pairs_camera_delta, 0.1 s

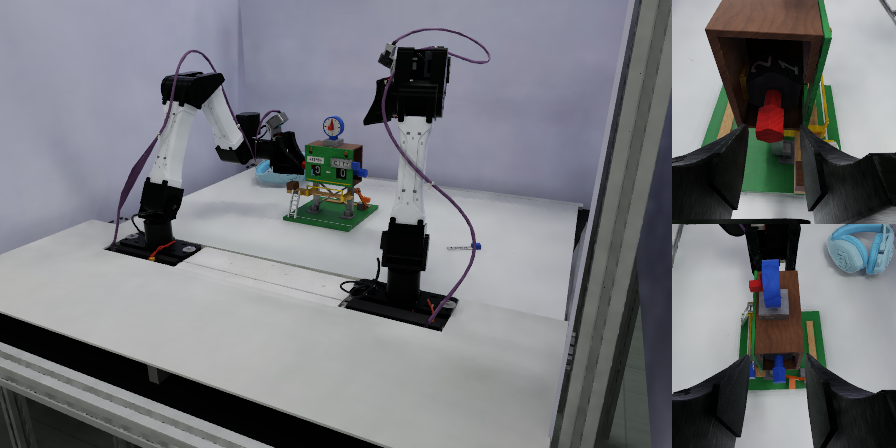R 88 -269 1355, -86 9 51, 46 -32 83, 45. L -86 -159 1486, 92 14 -36, -39 30 -87, 43. Camera 513, 0 -93 -36

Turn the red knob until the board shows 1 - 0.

R: position x=-3 y=+1 z=-1 rotation rx=-1.2 ry=-1.1 rz=+0.5 grip=+1 | L: position x=+2 y=-8 z=-3 rotation rx=+1.5 ry=+2.0 rz=-0.1 grip=+1
